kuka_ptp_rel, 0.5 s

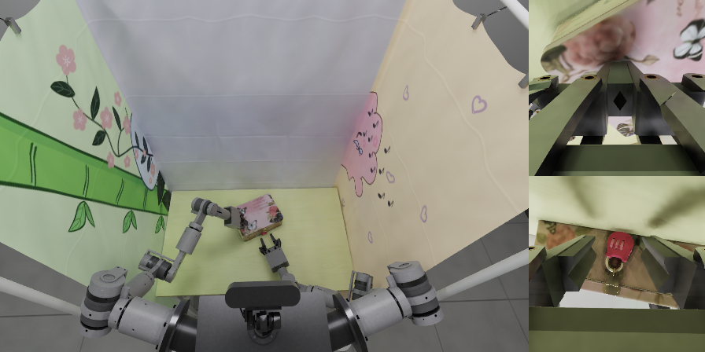R joints 116 -99 -144 -55 -58 46 -94, 459 -45 29, 88 28 -39, -36 92 -16, 44. L joints 47 93 94 62 -22 -80 65, 518 68 102, 22 -36 -90, 97 5 22, 0. Camera -151 10 1547, 56 -3 -83, -3 -100 1

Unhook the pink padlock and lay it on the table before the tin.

R: PTP_REL {A1 0.42, A2 0.68, A3 2.12, A4 -1.43, A5 4.84, A6 -1.88, A7 -3.53}
R: GRIP(46.5)
L: PTP_REL {A1 0.30, A2 -0.08, A3 -0.19, A4 0.40, A5 -0.29, A6 0.50, A7 0.13}
L: GRIP(0.2)
